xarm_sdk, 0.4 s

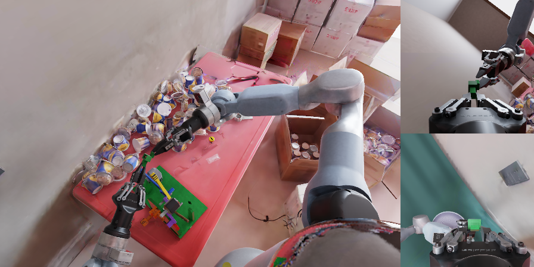R 466 -164 333, 20 98 0, 81 -17 -55, 25. L 470 -109 320, 30 -92 25, -57 -39 -72, 11. Camera 149 61 906, 34 -50 -80, -82 -57 0
right.set_servo_cartesian([465.6, -164.0, 332.6, -89.9, -56.3, -11.8])
right.set_gripper_position(208)
left.set_servo_cartesian([470.1, -108.6, 320.4, -70.6, -40.1, -174.4])
left.set_gripper_position(86)

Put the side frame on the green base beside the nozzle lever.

right.set_servo_cartesian([461.2, -196.3, 331.5, -90.3, -56.3, -11.9])
right.set_gripper_position(209)
left.set_servo_cartesian([470.0, -108.6, 320.6, -70.6, -40.1, -174.4])
left.set_gripper_position(0)
